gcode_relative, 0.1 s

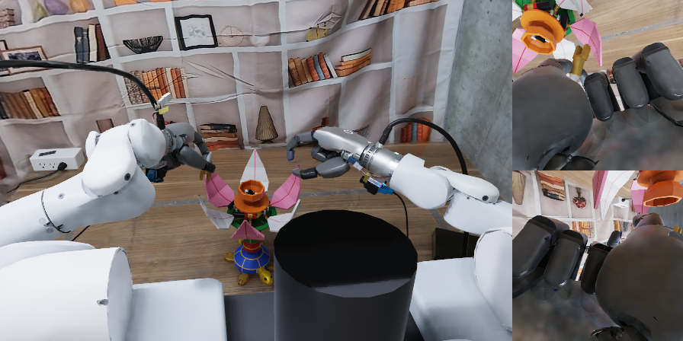R 510 -79 294, 20 71 -68, -90 -14 -41, 23, tips -31 -155 226, -28 -185 226, -7 -148 128, 12 -151 122, 32 -151 116. L 498 95 316, 13 -45 -88, 94 34 -3, 12, tips -37 157 226, -38 178 228, -12 147 136, 10 150 133, 29 151 125. Camera -204 71 813, 80 -8 -59, -10 -99 0

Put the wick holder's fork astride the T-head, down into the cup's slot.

T1 G91 G1 X0.0 Y0.0 Z0.0 A0.0 B0.0 C0.0 S24.0
T2 G91 G1 X0.2 Y-15.0 Z2.3 A-1.9 B-1.0 C1.2 S0.0
